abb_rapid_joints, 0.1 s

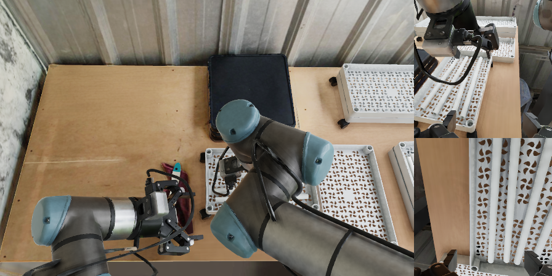R joints -40 -94 -115 -83 79 -220, 374 -143 116, -9 -41 -91, 99 1 -11, 88. L joints -71 -59 -148 -71 41 -75, 301 54 160, 16 -75 -65, -99 -17 -5, 88. Camera 120 52 878, 46 -3 -89, -3 -100 2
T_ROB_R: MoveAbsJ [-40.2,-93.9,-115.1,-83.3,79.1,-219.5], vmax, fine, tool0;
T_ROB_R: g_MoveTo 87.5;
T_ROB_L: MoveAbsJ [-70.9,-58.6,-148.3,-71.5,40.6,-75.1], vmax, fine, tool0;
T_ROB_L: g_MoveTo 87.6;

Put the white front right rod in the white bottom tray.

T_ROB_R: MoveAbsJ [-40.2,-93.2,-114.2,-85.0,79.1,-219.5], vmax, fine, tool0;
T_ROB_R: g_MoveTo 87.2;
T_ROB_L: MoveAbsJ [-70.6,-57.8,-147.7,-73.0,40.8,-74.6], vmax, fine, tool0;
